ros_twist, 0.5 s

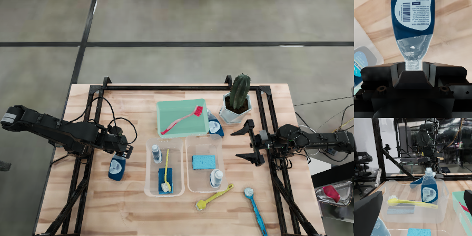R -23 -215 211, -11 99 3, 99 12 -4, 80. L -7 267 97, 12 -24 -96, 40 90 -18, 26. Camera -297 13 1043, 42 0 -91, 0 -100 0

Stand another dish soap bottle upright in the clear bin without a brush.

right_twist: {linear: {x: 0.000, y: 0.000, z: 0.000}, angular: {x: 0.00, y: 0.00, z: 0.00}}
right_gripper: {position: 0.080}
left_twist: {linear: {x: -0.046, y: -0.132, z: 0.141}, angular: {x: -0.42, y: -0.14, z: -0.64}}
left_gripper: {position: 0.015}
